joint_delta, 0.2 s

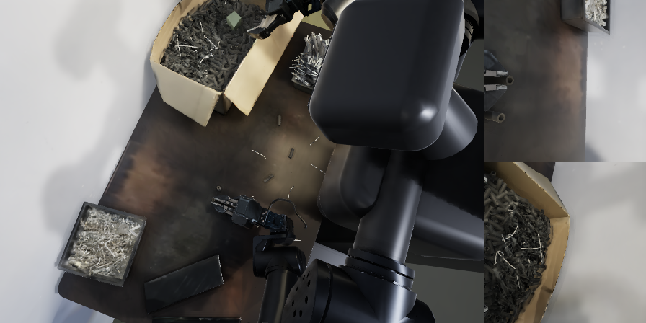R joints 23 -10 -24 -152 15 71 51, 354 -334 267, 78 20 -59, 27 -96 2, 107. L joints -5 40 -87 -95 36 -28 67, 269 117 30, 91 0 -42, 0 -100 1, 8. Camera 162 197 953, 9 -23 -97, -93 -36 0

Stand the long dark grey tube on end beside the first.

L499504500495501502500492
